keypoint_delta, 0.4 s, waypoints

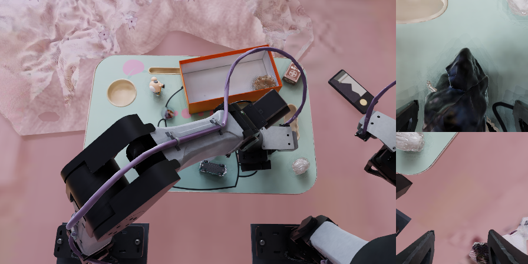R 379 579 119, -5 100 5, 74 1 67, 46. L 155 690 177, 40 91 3, 4 2 -100, 82. Camera 714, 0 95 30, 100 0 0

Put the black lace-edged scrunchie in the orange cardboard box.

R500500500497500497503500503 L502504502500500495499500504
